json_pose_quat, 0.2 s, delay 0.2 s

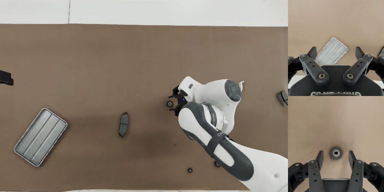R 534 -128 32, -2 39 -92, 100 7 1, 55. L 561 456 321, 1 0 -100, 11 -99 0, 88. Camera 445 10 887, 14 -1 -99, 0 -100 1
{"right": {"position": [0.534, -0.128, 0.032], "rotation": [0.144, -0.667, -0.718, -0.140], "gripper": 0.055}, "left": {"position": [0.561, 0.456, 0.321], "rotation": [0.000, 0.998, 0.057, 0.006], "gripper": 0.088}}

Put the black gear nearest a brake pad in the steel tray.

{"right": {"position": [0.534, -0.123, 0.019], "rotation": [0.147, -0.670, -0.716, -0.133], "gripper": 0.056}}
